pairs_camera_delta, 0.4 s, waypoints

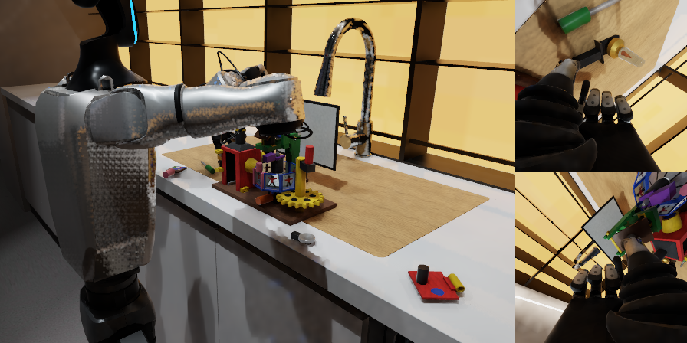R 13 -126 868, 53 54 65, 5 75 -66, 24, tips -6 -76 142, -4 -116 143, 3 -82 91, 19 -84 92, 32 -91 85. L -73 -43 1124, -10 81 58, 94 -11 32, 28, tips -4 81 138, -2 124 140, 6 89 85, 19 95 85, 32 100 78. Camera 378, 0 -94 -33

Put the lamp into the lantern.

R: position x=+0 y=+0 z=+0 grip=+3 thumb thumb_x=+0 thumb_y=+0 thumb_z=+0 index index_x=+0 index_y=+0 index_z=+0 | L: position x=+1 y=+7 z=+14 rotation rx=+25.5 ry=-3.6 rz=+9.3 grip=-2 thumb thumb_x=+0 thumb_y=+1 thumb_z=+0 index index_x=+0 index_y=+0 index_z=+0 middle middle_x=+0 middle_y=+0 middle_z=+0 ring ring_x=+0 ring_y=+0 ring_z=+0
